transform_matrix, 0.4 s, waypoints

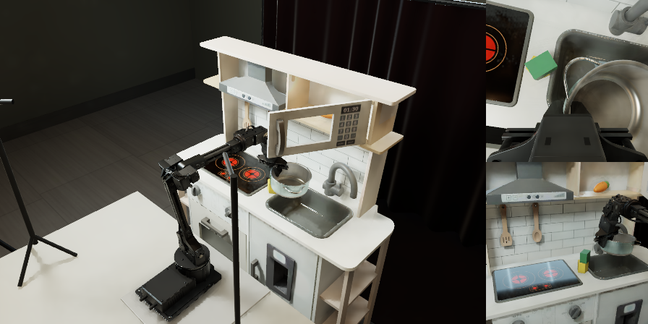R 303 -55 186, 36 -5 -93, 12 -99 10, 8. Camera -537 -680 870, 63 57 -53, 66 -75 -1
matrix: 0.925 0.117 0.361 0.303 0.144 -0.988 -0.049 -0.055 0.351 0.098 -0.931 0.186; gripper: 0.008

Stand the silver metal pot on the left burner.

matrix: 0.916 0.155 0.369 0.318 0.183 -0.982 -0.040 0.106 0.357 0.104 -0.928 0.192; gripper: 0.000
